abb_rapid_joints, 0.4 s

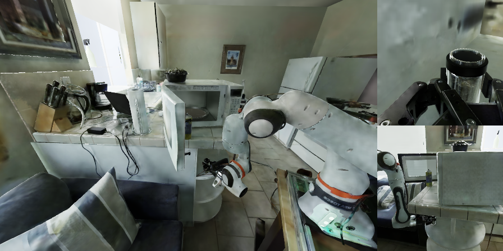R joints 12 64 -11 -121 -145 100 10, 586 -154 59, 85 -51 -14, -51 -86 1, 43. Camera 323 584 727, 45 -79 -42, -87 -50 1
MoveAbsJ [11.8,64.1,-11.2,-121.2,-144.8,100.5,9.8], vmax, fine, tool0;
g_MoveTo 43.4;

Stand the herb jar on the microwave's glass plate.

MoveAbsJ [12.0,61.3,-11.5,-123.7,-145.1,100.5,9.6], vmax, fine, tool0;
g_MoveTo 2.9;
